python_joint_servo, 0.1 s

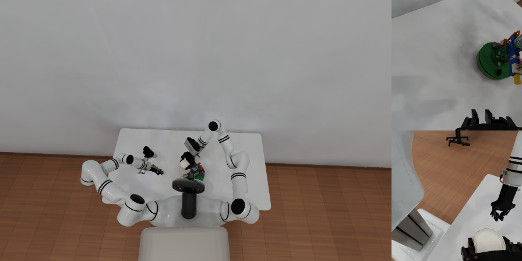R joints 79 101 -86 -53 84 111 289, 288 34 330, -36 50 -79, 81 59 0, 54. L joints -42 -53 155 94 -117 -35 27, 301 201 152, 10 -45 -89, -68 -68 26, 17. Camera -149 -22 1473, 50 0 -86, 1 -100 1
right.servo_j([1.377, 1.765, -1.494, -0.926, 1.459, 1.933, 5.041])
right.gripper.move(0.054)
left.servo_j([-0.725, -0.921, 2.704, 1.645, -2.037, -0.612, 0.475])
left.gripper.move(0.017)

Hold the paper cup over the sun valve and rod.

right.servo_j([1.362, 1.782, -1.502, -0.942, 1.448, 1.916, 5.039])
right.gripper.move(0.052)
